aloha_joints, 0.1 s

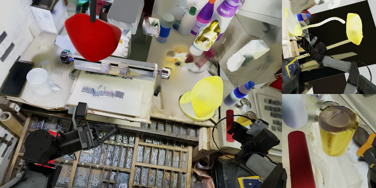R joints -22 144 84 26 -8 -4, 567 -442 -39, 80 -19 -56, -24 -97 -1, 94. L joints 4 81 15 69 58 -81, 306 109 199, 59 -81 3, -19 -10 98, 68. Camera 143 50 732, 50 2 -87, 26 -96 13
[0.078, 1.406, 0.262, 1.209, 1.010, -1.406, 0.69, -0.390, 2.513, 1.458, 0.452, -0.135, -0.075, 0.96]

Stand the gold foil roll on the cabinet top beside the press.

[0.078, 1.406, 0.262, 1.209, 1.010, -1.406, 0.70, -0.389, 2.507, 1.527, 0.444, -0.143, -0.076, 0.97]
